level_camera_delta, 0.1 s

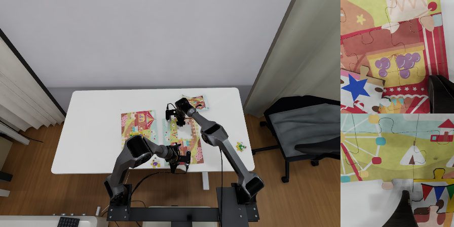R 36 1126 593, -4 100 6, -5 -6 100, 61. L 11 1128 318, 16 98 10, -12 12 -99, 0. Camera 1144, -2 87 50, 100 2 0

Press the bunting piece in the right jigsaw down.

R500498500500499500505 L496512498499500502500
